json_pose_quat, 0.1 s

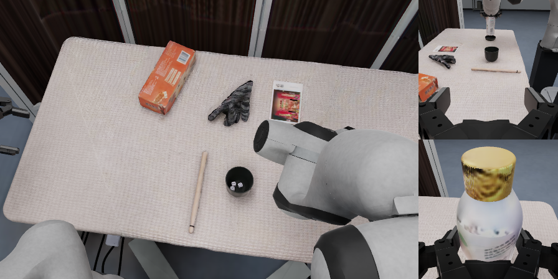R 416 -312 160, 13 -86 -50, -99 -15 -1, 60. L 305 500 244, 14 -93 -34, -99 -15 1, 85. Camera -3 -6 1059, 42 9 -90, 21 -98 0
{"right": {"position": [0.416, -0.312, 0.160], "rotation": [0.324, 0.656, -0.565, 0.381], "gripper": 0.060}, "left": {"position": [0.305, 0.500, 0.244], "rotation": [0.375, 0.623, -0.533, 0.433], "gripper": 0.085}}

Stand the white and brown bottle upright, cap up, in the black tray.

{"right": {"position": [0.416, -0.310, 0.155], "rotation": [0.324, 0.657, -0.564, 0.380], "gripper": 0.021}, "left": {"position": [0.305, 0.501, 0.244]}}
